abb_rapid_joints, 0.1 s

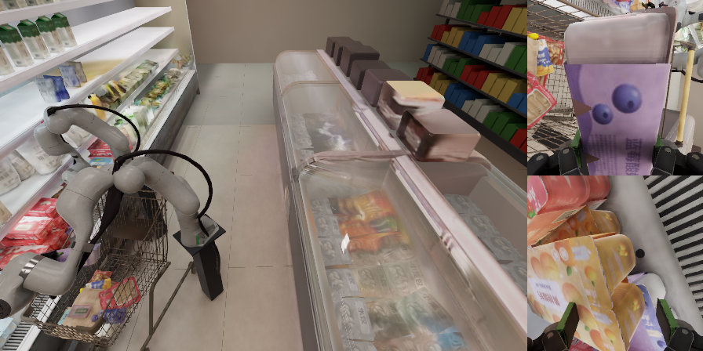R joints -4 34 -6 -147 -125 147 -80, 336 -541 105, 20 -54 -82, -23 79 -57, 88. L joints -12 31 30 -89 -50 69 59, 544 325 486, -41 -73 -55, -35 -44 83, 66. Camera 408 1348 1426, -57 -54 -62, -69 72 0
T_ROB_R: MoveAbsJ [-4.0,34.5,-5.7,-146.8,-124.6,147.2,-79.9], vmax, fine, tool0;
T_ROB_R: g_MoveTo 87.5;
T_ROB_L: MoveAbsJ [-12.0,30.6,30.2,-88.9,-50.0,68.9,58.5], vmax, fine, tool0;
T_ROB_L: g_MoveTo 66.3;

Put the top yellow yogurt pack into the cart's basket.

T_ROB_R: MoveAbsJ [-4.5,35.6,-3.9,-149.1,-125.7,147.5,-76.3], vmax, fine, tool0;
T_ROB_R: g_MoveTo 87.4;
T_ROB_L: g_MoveTo 56.0;
